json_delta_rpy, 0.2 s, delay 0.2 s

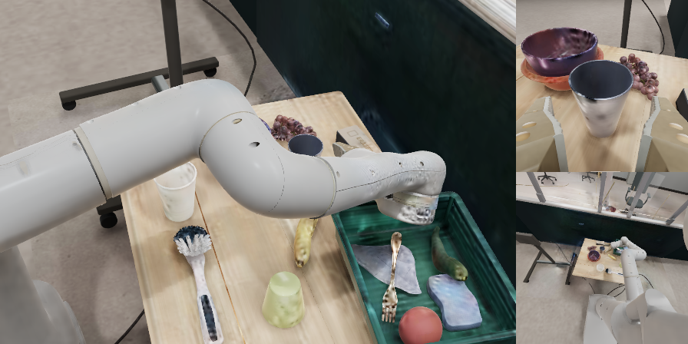R 680 63 84, -30 86 -40, 95 32 -1, 101. Camera 231 -831 971, 25 69 -68, 94 -34 0

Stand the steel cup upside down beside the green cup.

{"arm": {"position": {"x": -3.4, "y": 9.4, "z": -8.3}, "rotation": {"roll": 0.0, "pitch": -0.1, "yaw": 0.0}, "grip": 0.67}}
